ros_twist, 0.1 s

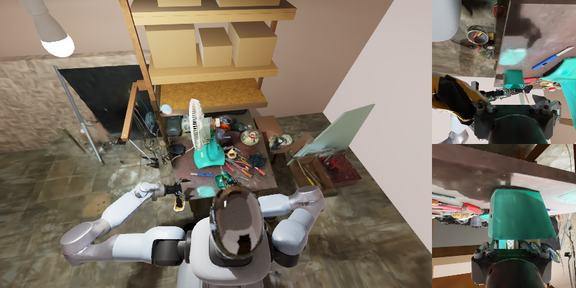R 507 -25 89, 88 44 -16, -45 89 0, 35. L 377 181 140, 26 -87 -42, 96 29 1, 103. Camera -117 61 1216, 62 -2 -78, -1 -100 2

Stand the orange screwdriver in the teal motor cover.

right_twist: {linear: {x: -0.058, y: -0.023, z: 0.047}, angular: {x: 0.00, y: 0.00, z: 0.00}}
right_gripper: {position: 0.036}
left_twist: {linear: {x: 0.000, y: 0.000, z: 0.000}, angular: {x: 0.00, y: 0.00, z: 0.00}}
left_gripper: {position: 0.103}
